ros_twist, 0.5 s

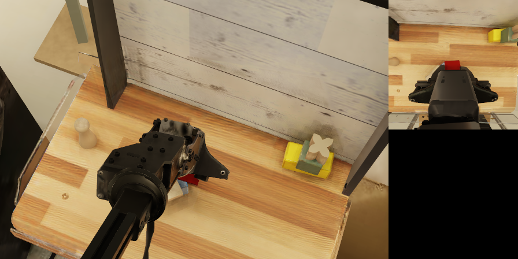R 298 20 96, 33 -3 -94, 3 -100 4, 29. Camera 61 -79 771, 38 15 -91, 37 -93 0

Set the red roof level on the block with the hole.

twist: {linear: {x: -0.030, y: 0.046, z: -0.033}, angular: {x: 0.07, y: 0.03, z: -0.01}}
gripper: {position: 0.018}
